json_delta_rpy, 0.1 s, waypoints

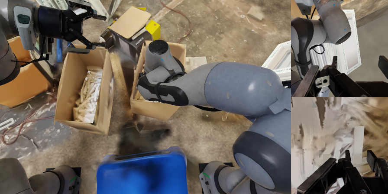R 470 -66 84, 1 3 -100, 22 97 3, 35. L 469 93 499, 9 -92 -38, 91 -8 42, 74. Camera 127 -17 907, 31 -2 -95, -3 -100 1

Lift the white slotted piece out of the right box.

{"right": {"position": {"x": 0.0, "y": -1.1, "z": -3.3}, "rotation": {"roll": -0.1, "pitch": 0.0, "yaw": 0.0}, "grip": 0.00}, "left": {"position": {"x": -0.9, "y": -0.2, "z": -0.5}, "rotation": {"roll": 0.1, "pitch": -0.2, "yaw": 0.2}}}
